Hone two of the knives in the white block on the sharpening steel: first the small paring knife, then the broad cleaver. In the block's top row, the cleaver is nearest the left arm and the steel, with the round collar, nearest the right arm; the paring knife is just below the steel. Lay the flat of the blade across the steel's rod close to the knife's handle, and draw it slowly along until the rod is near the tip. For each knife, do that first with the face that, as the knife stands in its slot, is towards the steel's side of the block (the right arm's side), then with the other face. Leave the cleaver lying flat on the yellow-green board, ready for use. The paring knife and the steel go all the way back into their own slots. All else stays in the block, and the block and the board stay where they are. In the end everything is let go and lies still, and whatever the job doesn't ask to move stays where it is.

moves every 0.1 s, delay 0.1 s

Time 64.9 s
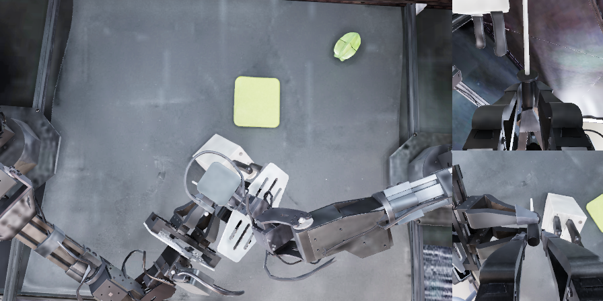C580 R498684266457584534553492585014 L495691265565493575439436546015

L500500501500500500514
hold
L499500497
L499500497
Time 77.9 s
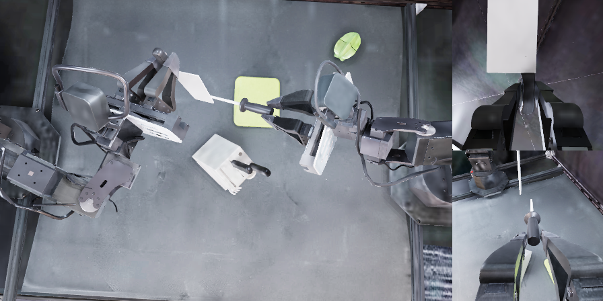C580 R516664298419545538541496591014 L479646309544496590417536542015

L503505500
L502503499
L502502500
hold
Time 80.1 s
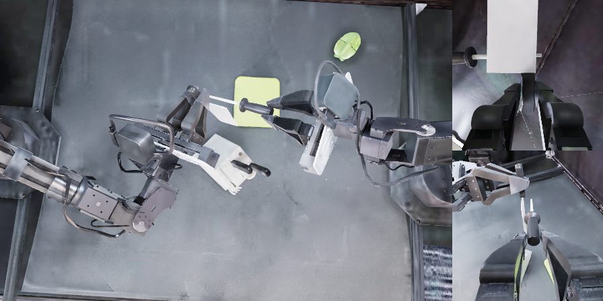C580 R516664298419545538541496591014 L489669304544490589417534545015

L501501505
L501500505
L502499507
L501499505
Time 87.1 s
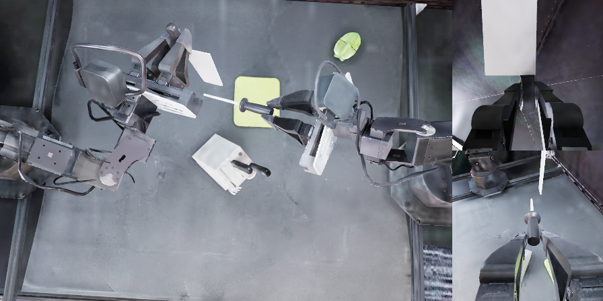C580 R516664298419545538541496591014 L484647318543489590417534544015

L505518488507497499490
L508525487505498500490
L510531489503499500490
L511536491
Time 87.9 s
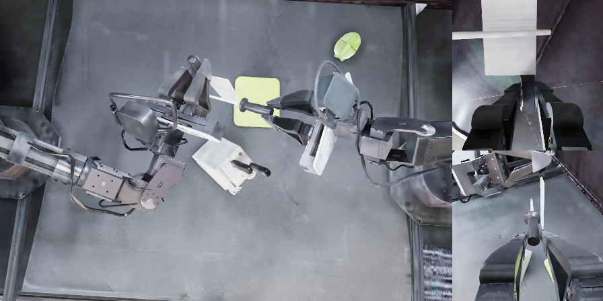C580 R516664298419545538541496591014 L490662313539482590416533543015

L504520495
L503517495
L501513496
L499509494
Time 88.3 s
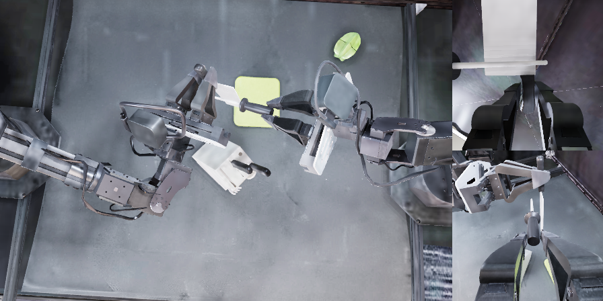C580 R516664298419545538541496591014 L492667312539482590416533543015

L497507492
L496506490
L496505490
L495504490
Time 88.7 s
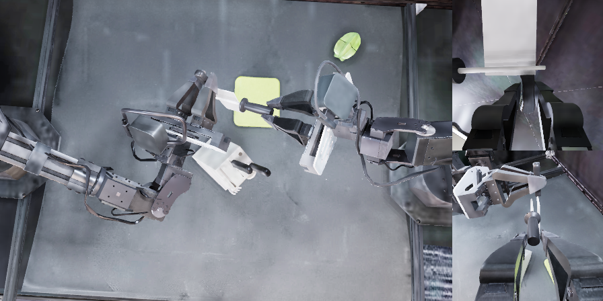C580 R516664298419545538541496591014 L492669310539482590416532543015

L496504493
L497503495
L497503498
L497503498
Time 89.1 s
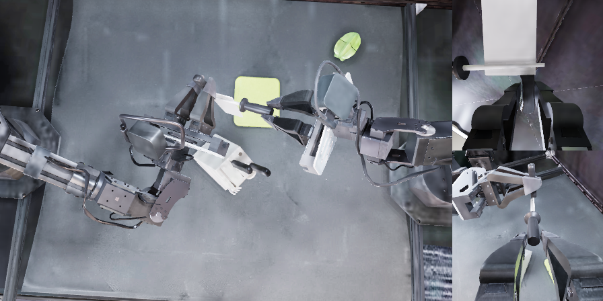C580 R516664298419545538541496591014 L492669309539482590416532543015

L497503498
L497503498
L498502497
L498502498
L499501498
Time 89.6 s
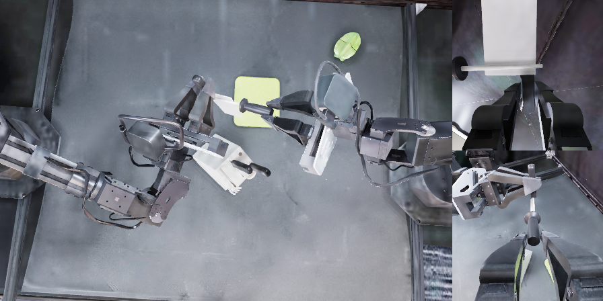C580 R516664298419545538541496591014 L491670309539482590416533543015

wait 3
L498497498
L497496497
L496493497
L496491498
L495489498
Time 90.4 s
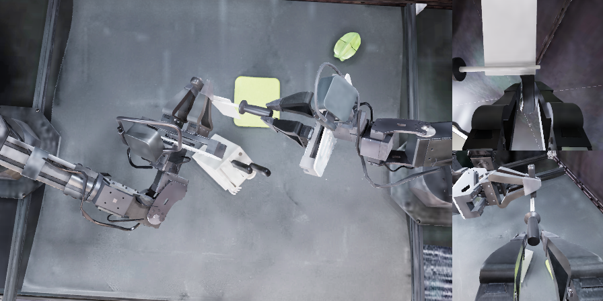C580 R516664297419544537540496592014 L490669308539482590416533543015

L495489499
L495489499
L496489499
L496489499
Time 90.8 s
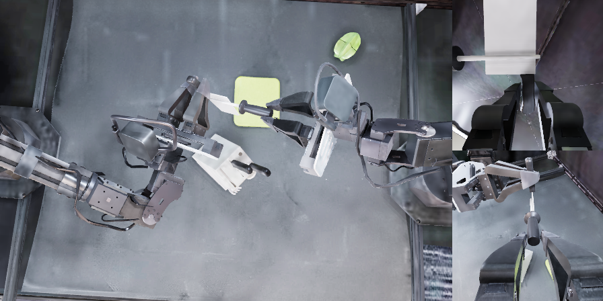C580 R516664297419544538540496592014 L489667308539482590416533543015

L496489499
L496489500
L496489500
L496490500
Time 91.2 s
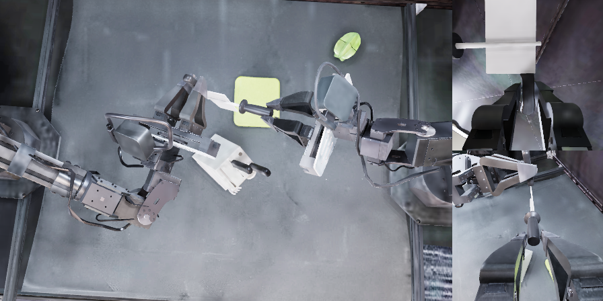C580 R516664297419545538540496591014 L488665308539482590416533543015

L495489500
L495489500
L496489500
L496490501
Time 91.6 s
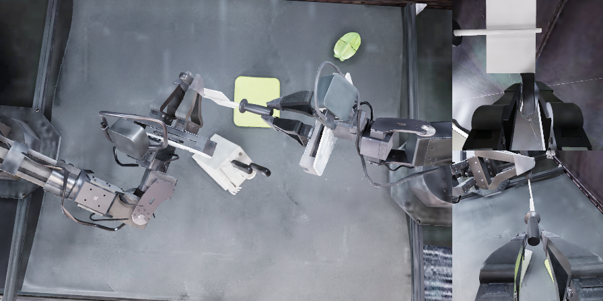C580 R516664298419545538540496591014 L487662307539482590416533543015

L496490501
L496489501
L495489501
L496489501
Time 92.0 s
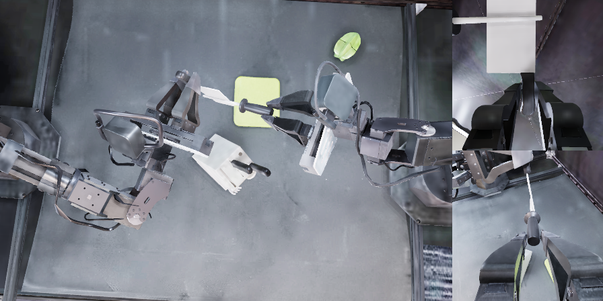C580 R516664298419545538541496591014 L486660307539482590416533543015

L496489501
L496489501
L496489502
L496489502
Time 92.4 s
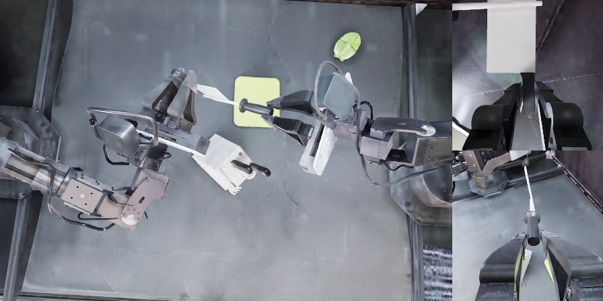C580 R516664298419545538541496591014 L485657307540482590416533543015

L496490502
L496489502
L496489502
L496489502
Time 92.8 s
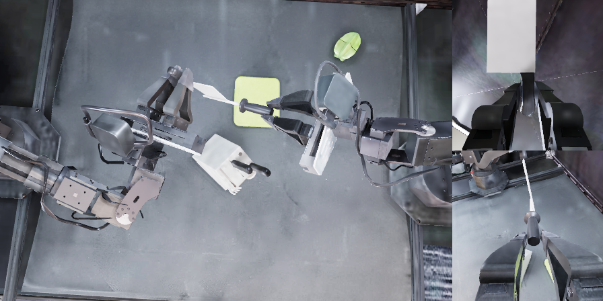C580 R516664298419545538541496591014 L483655307540482590416533543015

L496489502
L497488502
L496488502
L495485503
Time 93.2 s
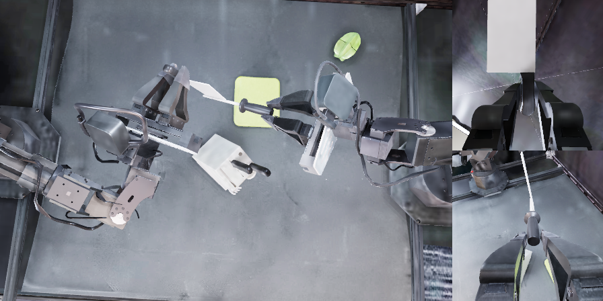C580 R516664298419545538541496591014 L482653307540482590416532543015

L494481504
L494480505
L495482505
L498486504
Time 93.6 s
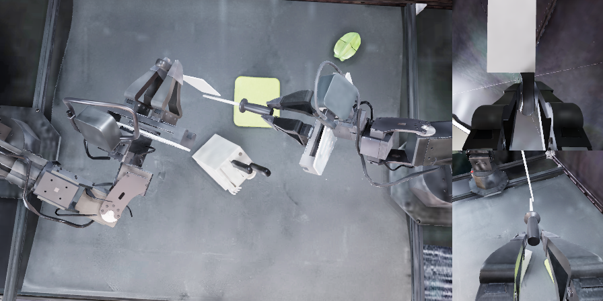C580 R516664298419545538541496591014 L480649308540482590416532543015

L500490503
L501493502
L501493502
L501494502
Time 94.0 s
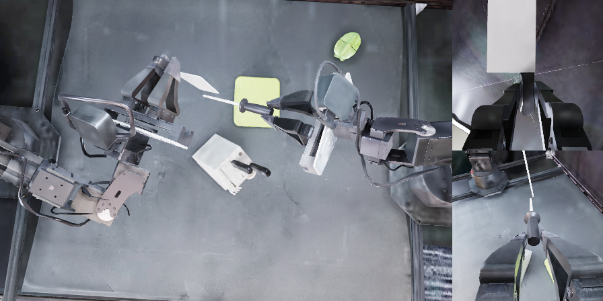C580 R516664298419545538541496591014 L479647308540482590416532543015

L500495502
L500497502
L500498502
hold
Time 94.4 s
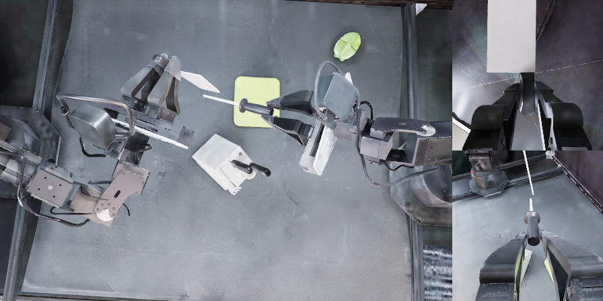C580 R516664298419545538541496591014 L480646308540482590416533543015

hold
L499500502
hold
hold
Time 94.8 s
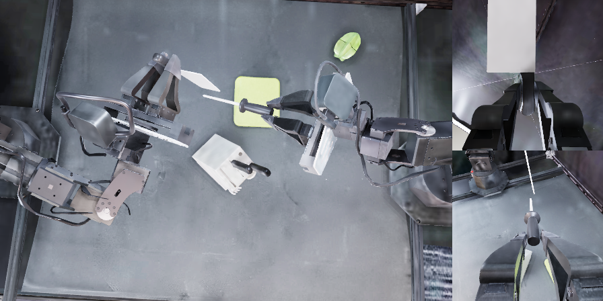C580 R516664298419545538541496591014 L480646308539482590416533543015

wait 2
R500501499501500499490 L499499504498498502490
R500503498502499498490 L497499508495497504490
R500506496505498495490 L501513515490494507490
R500510493508496492490 L506526519486492508490
R500507492506496494490 L507524514489494506490
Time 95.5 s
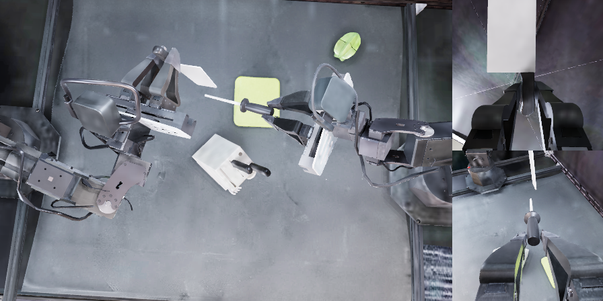C580 R517666298421546539540491591014 L479647312535491593412531537015

R500507491508495493490 L508529514489494507490
R500509490511494490490 L509535514486493508490
R499506490509495492490 L507529512489494507490
R500505489509495491490 L507530512488494506490
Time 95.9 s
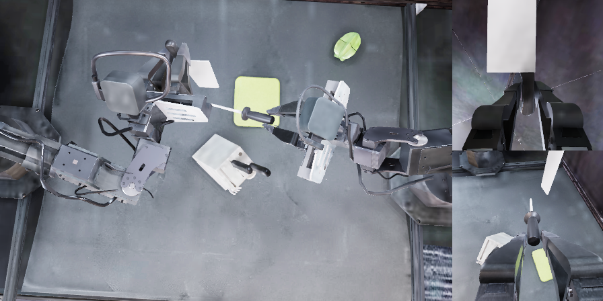C580 R517669295424551540532477592014 L482656317527507596407527525015

R500506490511494489490 L508535512486493507490
R500503491508495492490 L507529510489495506490
R501503490509494492490 L506530510487495505490
R501503489511492490490 L507536510484494506490
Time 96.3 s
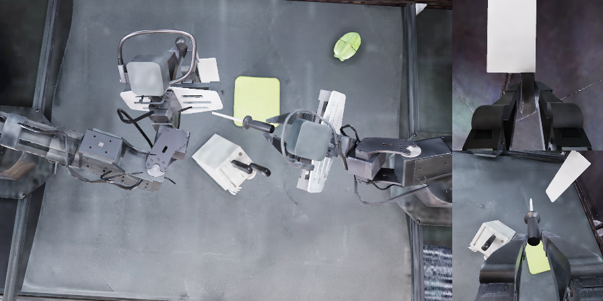C580 R517672292427555541523464590014 L484664321520521596404523515015

R501502490508494492490 L506529508488495505490
R501501489508494491490 L506531509487494504490
R502500489511493489490 L508535508484494504490
R501500490508494492490 L506528506487496503490
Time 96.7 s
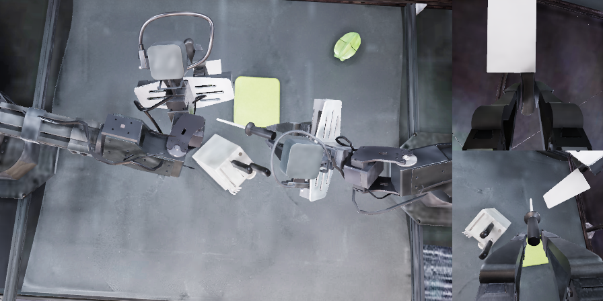C580 R517674289432559543509449586014 L486675324511539592402518504015

R502499489508493492490 L506530507486495503490
R504498489510492489490 L508535506483494503490
R505498485512490487490 L510542507480493503490
R506498484512489486490 L510542508479493501490
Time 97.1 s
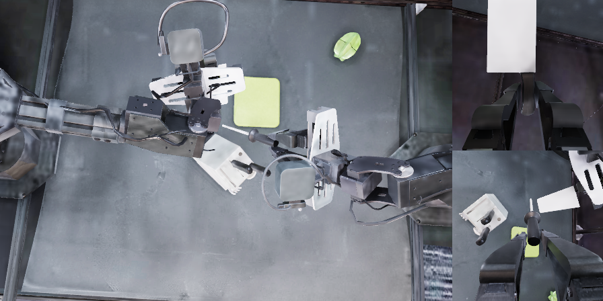C580 R518675286436563544493438578014 L489685327502556583401513494015

R507496483511489486490 L512541506478493500490
R507495484511489486490 L513539504478494499490
R508493483511488486490 L514538504478494498490
R509493483510488486490 L515536503478494497490
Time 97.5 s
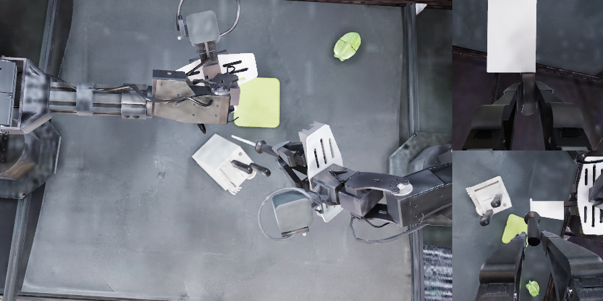C580 R520674280442568545469431565014 L493699330495575566402508483015

R510492482509488486490 L516534502478494496490
R511491482509487486490 L518532503478494495490
R512490482508487486490 L519529503478494493490
R513490481508487485490 L520527504479494492490
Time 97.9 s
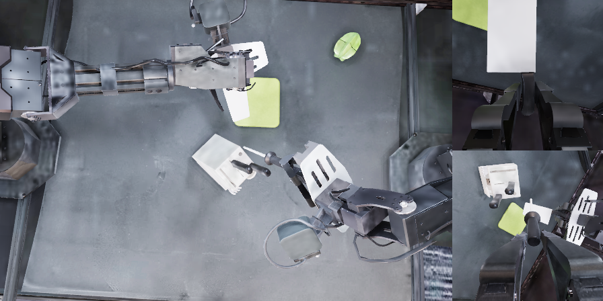C580 R523673275449573545446432549014 L498710332493590543404505474015

R512492483507487485490 L521524505480494491490
R511493484506486486490 L523522505480494490490
R502507493504490490490 L522527505482495490490
R493519501502494494490 L519530505484495491490
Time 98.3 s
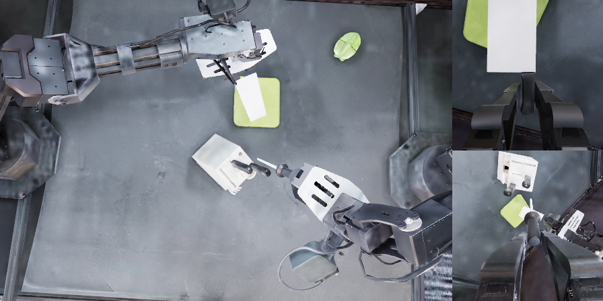C580 R527672269455578543427440533014 L505719335499598520406506466015

R492518504500497497490 L513522502490497494490
R495514506 L508520499495498496490
R498510505 L506519497497499497490
R499509503 L503522496
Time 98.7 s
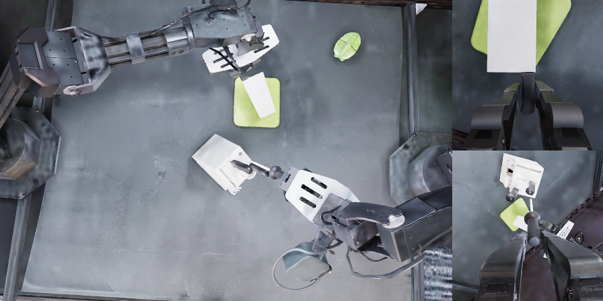C580 R524676269456579542424442529014 L509727337505599510408508461015

R499507504 L500521495
R500506503 L499518496
R501504502 L499514496
R502503502 L498513496
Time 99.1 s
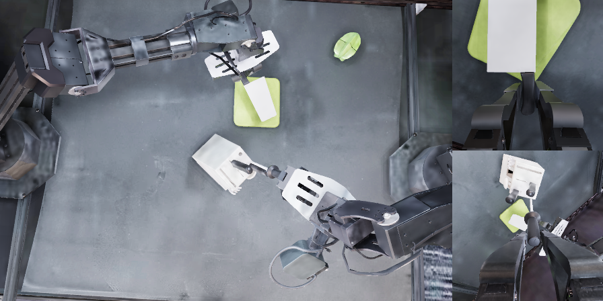C580 R523678270455579542424442529014 L510733337506599509408509462015

R502503502 L498512496
R502503502 L498510496
R501502501 L498510496
L498510496
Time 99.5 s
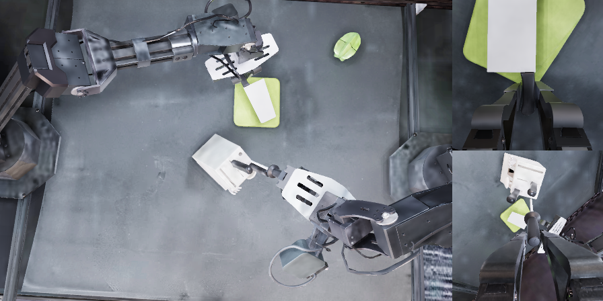C580 R524678270456580542423443529014 L510736337506599509408509462015

L498508496
L498506496
L497505496
L497503496
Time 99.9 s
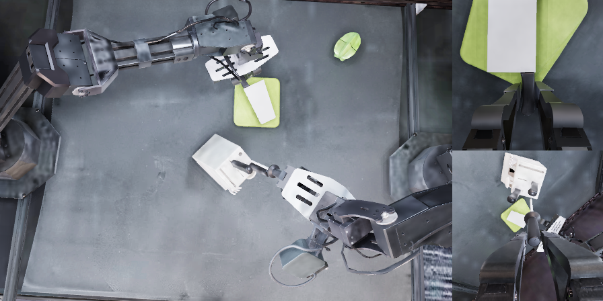C580 R524679270456580542423443529014 L509738337506599509408509462015

L498502497
L499500498
L499500498
hold
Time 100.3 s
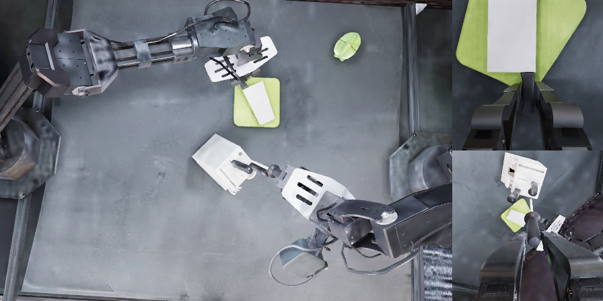C580 R524679270456580542423443529014 L509739336505600508408508461015

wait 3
R497501503 L500501499
R494502506 L500503499
R493505507 L500504499
R493508507 L500505500
R495509505 L500505501500500500515
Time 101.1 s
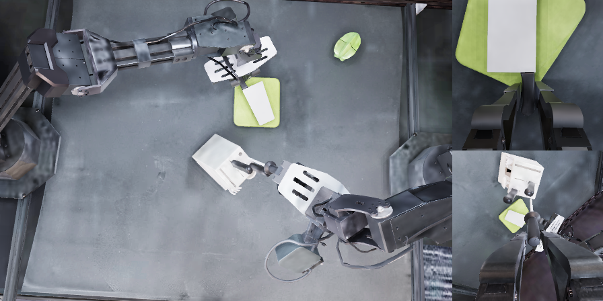C580 R522679272456579542424442530014 L509739336506600508408508461015

R496509503 L500505500500500501515
R498505502 L500506499500500501512
R499504501 L500505499
L500498499
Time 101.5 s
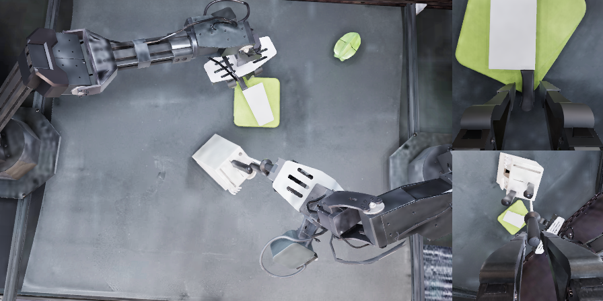C580 R521681273456580542424442530014 L509739336506600508408509461029

L499491499
L500477499
L501464499
L498453497
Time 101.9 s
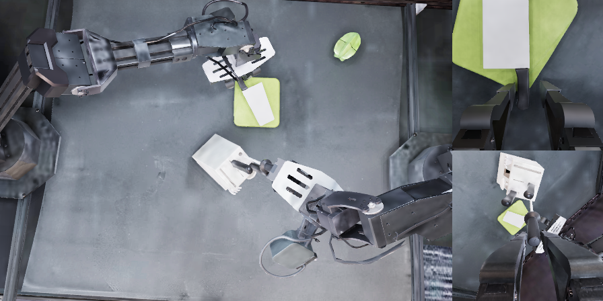C580 R521682273456580542424442529014 L507738336502600507408504461029

L493446496502500496500
L494456496502501496500
L484468493501501497500
L476477490
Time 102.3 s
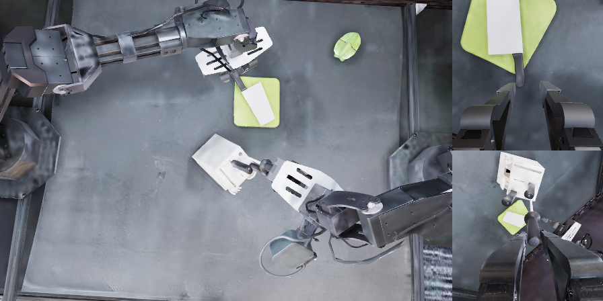C580 R521682273456580542423443529014 L505726335503600507408506461029

L476477489
L483481492
L486485494
L487488494
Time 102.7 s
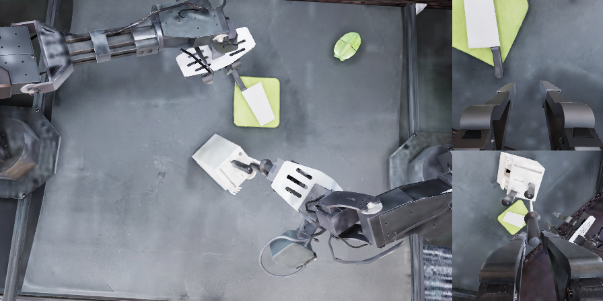C580 R521682273456580542423443529014 L495720332503600507408506461029

L489489495
L492490496
L494490497
L495491497
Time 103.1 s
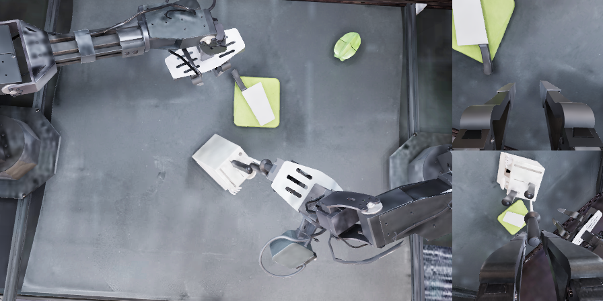C580 R521682273456580542423443529014 L491719330503600507408506461029

L497492498
L497492498
L496492497
L497492498
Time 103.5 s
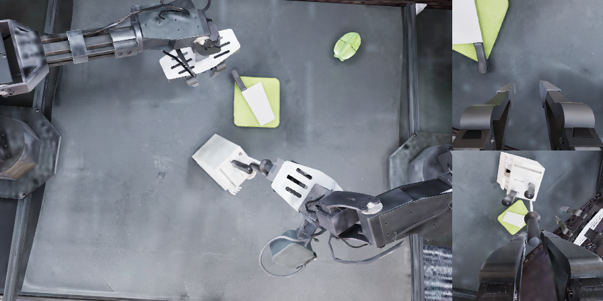C580 R521682273456580542423443529014 L488718330504600507408506461029

L499493499
L501494499
L503494500
L503494500
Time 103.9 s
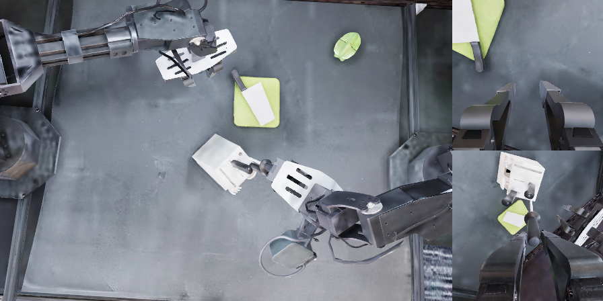C580 R521682273456580542423443529014 L487717329504600507408506461029

L503494500
L503495500
L502497500
L502497500
L501498501
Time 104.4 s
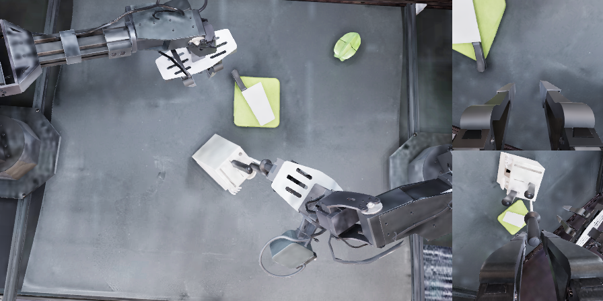C580 R521682273456580542423443529014 L487716329505600507408507461029

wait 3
R499502501
R498506502
R498506502
R498506503
R498506503
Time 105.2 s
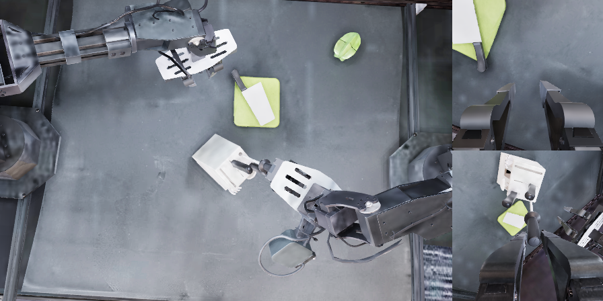C580 R520683274456580542423443529014 L487716329505600507408507461029

R497506504
R497506504
R497506504
R497507503
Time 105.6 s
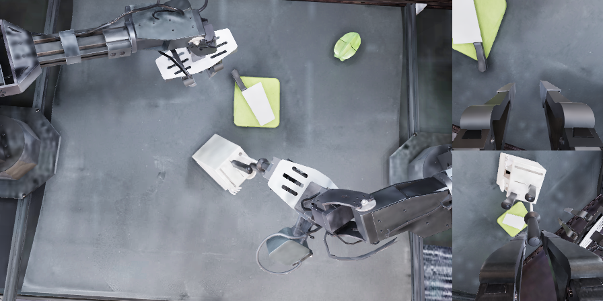C580 R520685274456580541423443529014 L487716329505600507408508461029

R498505502
R499503502
R500501501
R500501501
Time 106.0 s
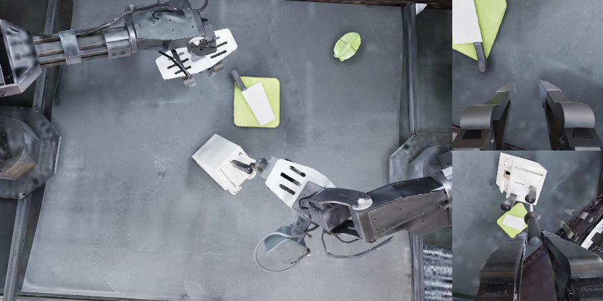C580 R519686275456580542423443529014 L487716329505600507408508461029

R500501501
R500502502
R500502501
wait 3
R498505502500501500490
R495509504
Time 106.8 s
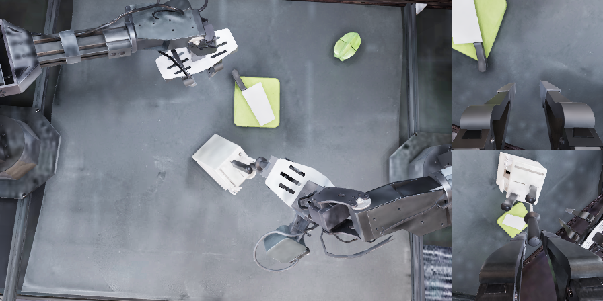C580 R519686275456580542423443529014 L487716329505600507408508461029

R493512505
R493513506
R492514506
R492514506
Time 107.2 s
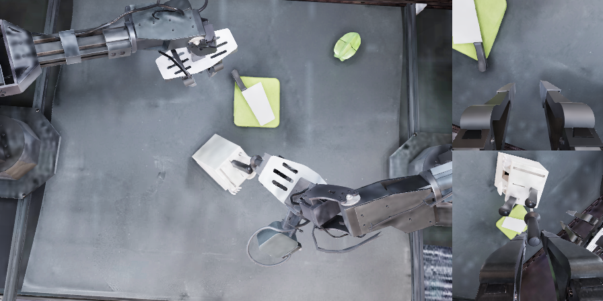C580 R517691277457580542424443530014 L487716329505600507408508461029

R492514506500501501490
R492514505
R493512504501501500490
R494510504502501499490
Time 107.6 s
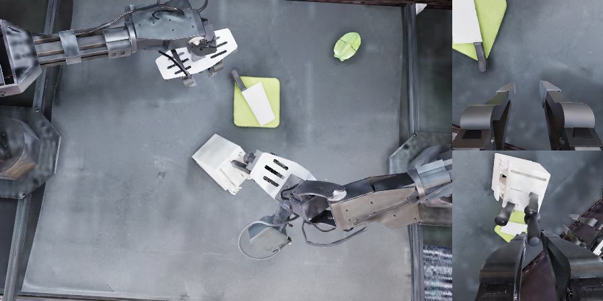C580 R514696279457579543424442530014 L487716329505600507408508461029

R495507502
R496506502
R495505501500500499490
R496505502
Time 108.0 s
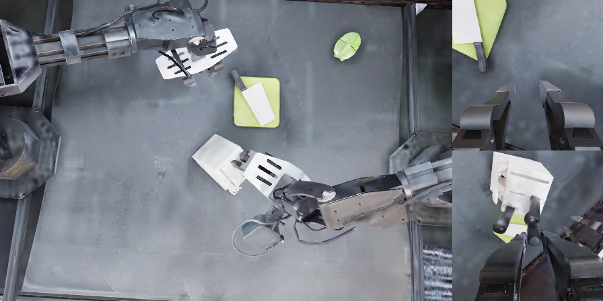C580 R512699281458579545424443530014 L487716329505600507408508461029

R496502501501501500490
R496501500
R496503500
R496501499
